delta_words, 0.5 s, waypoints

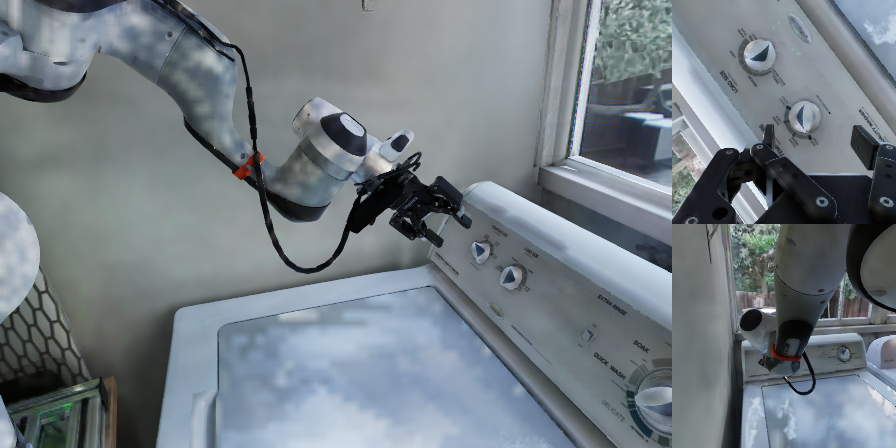R 195 353 742, 75 65 -12, -53 70 48, 73. Camera 492, -2 40 92, 100 6 0

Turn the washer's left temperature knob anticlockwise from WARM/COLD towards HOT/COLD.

R left 15 up 14 away 1 tipaway 1 tipleft 1 open 15
